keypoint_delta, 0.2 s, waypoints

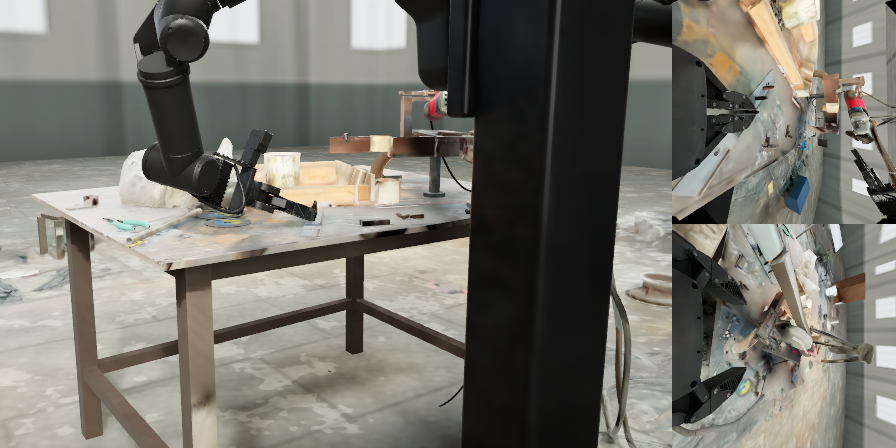R 401 34 1541, -54 56 63, 76 -1 65, 108. L -59 254 1405, 72 38 58, 63 1 -78, 9. Camera 277, 0 19 98, 100 0 0

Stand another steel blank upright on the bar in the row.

L500501500510498488491498511
